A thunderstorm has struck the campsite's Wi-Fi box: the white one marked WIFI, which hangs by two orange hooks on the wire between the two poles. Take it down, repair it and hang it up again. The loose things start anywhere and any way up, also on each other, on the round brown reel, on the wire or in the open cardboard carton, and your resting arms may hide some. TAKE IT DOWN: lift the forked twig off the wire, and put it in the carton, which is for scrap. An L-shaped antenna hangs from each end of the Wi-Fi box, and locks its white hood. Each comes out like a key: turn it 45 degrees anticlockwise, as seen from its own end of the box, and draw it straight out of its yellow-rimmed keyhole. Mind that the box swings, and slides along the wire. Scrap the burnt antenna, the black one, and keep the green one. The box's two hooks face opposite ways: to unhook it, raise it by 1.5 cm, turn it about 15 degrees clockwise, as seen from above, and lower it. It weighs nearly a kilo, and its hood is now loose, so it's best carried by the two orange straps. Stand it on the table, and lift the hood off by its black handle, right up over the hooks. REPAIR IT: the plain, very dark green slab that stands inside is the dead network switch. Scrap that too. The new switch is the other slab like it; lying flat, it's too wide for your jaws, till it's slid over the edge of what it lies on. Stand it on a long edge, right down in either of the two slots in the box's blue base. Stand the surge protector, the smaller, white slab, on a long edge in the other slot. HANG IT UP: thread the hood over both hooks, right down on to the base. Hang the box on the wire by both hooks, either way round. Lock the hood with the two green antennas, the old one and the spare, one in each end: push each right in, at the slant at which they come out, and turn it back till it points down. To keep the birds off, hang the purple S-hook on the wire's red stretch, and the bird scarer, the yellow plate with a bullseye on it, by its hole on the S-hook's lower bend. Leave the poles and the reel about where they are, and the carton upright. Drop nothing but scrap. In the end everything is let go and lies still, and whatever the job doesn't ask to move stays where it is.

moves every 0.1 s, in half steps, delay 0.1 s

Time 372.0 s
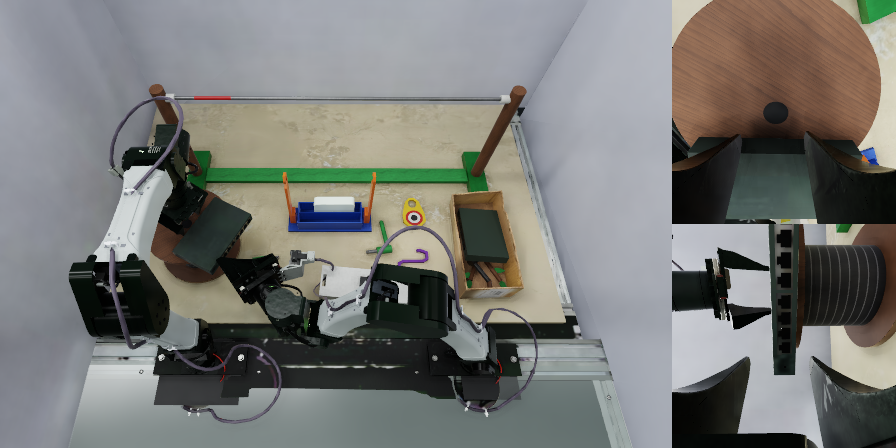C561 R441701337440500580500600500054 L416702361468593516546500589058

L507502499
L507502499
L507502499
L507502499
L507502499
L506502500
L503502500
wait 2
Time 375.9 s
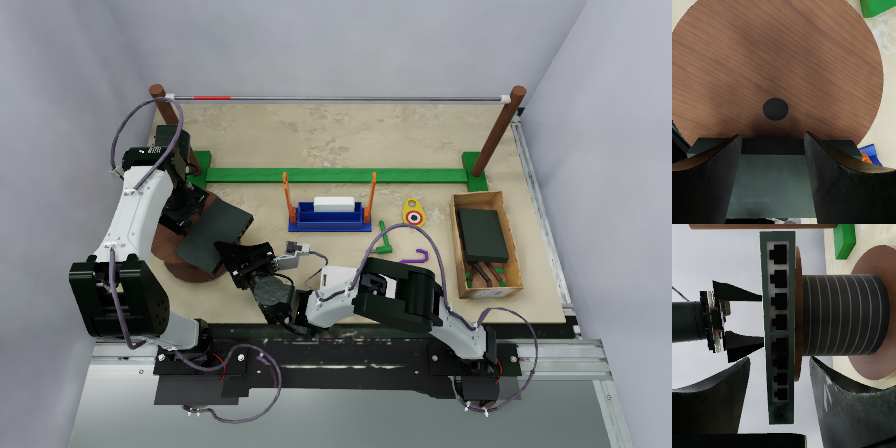C561 R438702347448500585499600500054 L417702361470594516546500589058

hold
hold
hold
R499500499500498500460
R499500499500498500460
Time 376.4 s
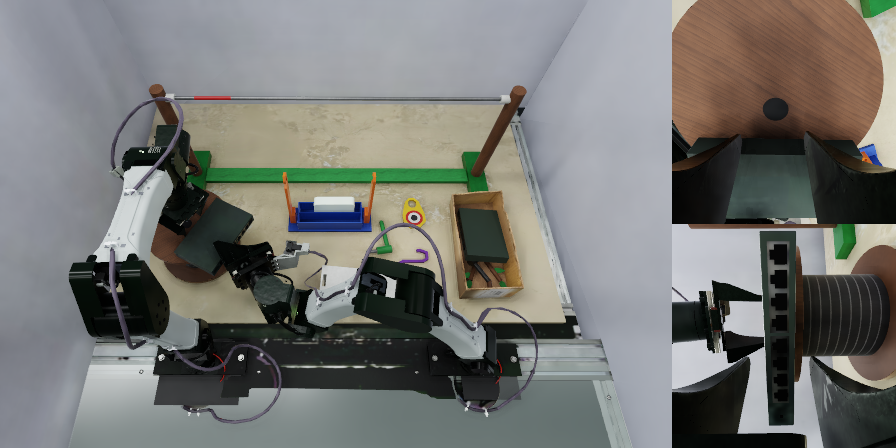C561 R437702347447500585499600500044 L417702361470594516546500589058

R499500499500500500460
R500498500500500500476
R500496500500500500476
R500498500500500500476
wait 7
L497498503
L493496504
L484486510
L476476515
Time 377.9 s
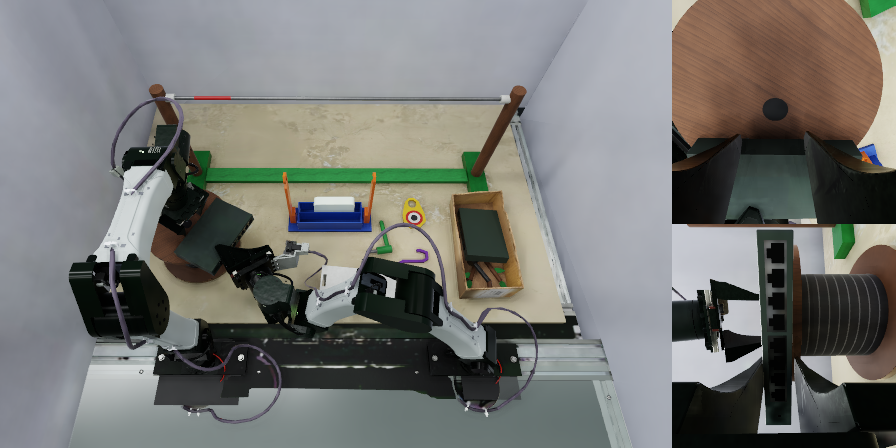C561 R437702347447500585500600500025 L417702361470594516547500588058

R501492499 L470454520
R501488499 L464436526
R504474496 L468428525
R507458496 L470430518
R514438492 L477446508
